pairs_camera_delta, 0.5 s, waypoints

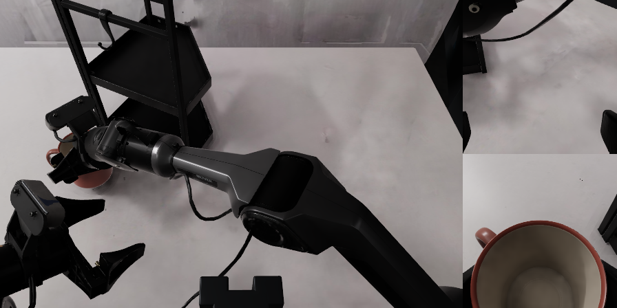R -287 -5 713, -59 0 81, 68 -55 49, 81. L -166 106 525, 67 -19 72, 70 49 -52, 99. Camera 638, 0 -62 -79

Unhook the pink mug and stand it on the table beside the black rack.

R: position x=-5 y=+4 z=+13 rotation rx=+2.0 ry=+0.2 rz=-1.3 grip=-26 | L: position x=+0 y=+7 z=+2 rotation rx=-0.9 ry=-0.4 rz=+0.7 grip=+1
